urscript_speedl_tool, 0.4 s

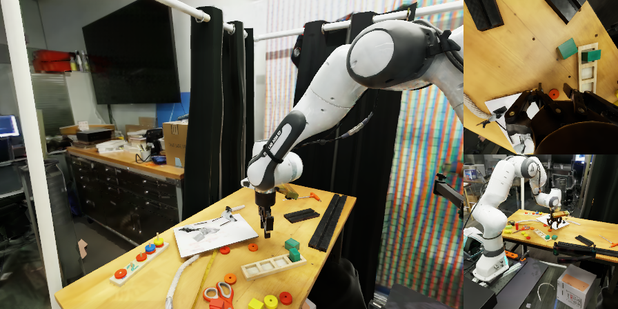R 111 482 748, 1 100 1, 10 0 -100, 55. Camera 539, -1 24 97, 100 3 0

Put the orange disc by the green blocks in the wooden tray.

speedl(in_tool([-0.034, 0.015, -0.001, 0.00, 0.00, 0.74]), a=5)
rq_move(85)
